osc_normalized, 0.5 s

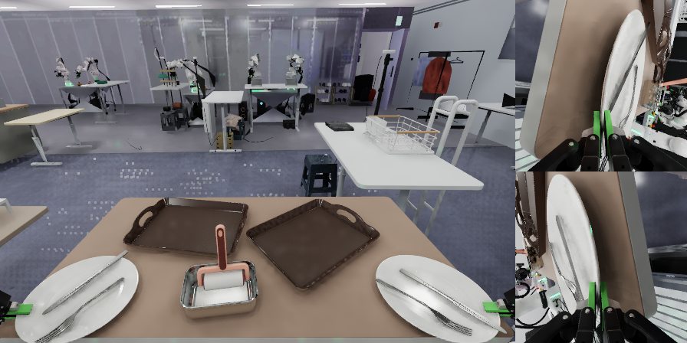R 260 -545 31, 35 78 -53, -21 -48 -85, 8. L 242 563 33, 39 -75 -53, 23 -47 85, 7. Camera -113 -2 573, 90 2 -44, 2 -100 -1

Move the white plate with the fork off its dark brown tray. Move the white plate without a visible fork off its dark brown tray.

[0.003, 0.001, -0.010, -0.014, 0.012, 0.003, 0.48, 0.001, 0.000, -0.014, 0.011, 0.007, 0.000, 0.59]
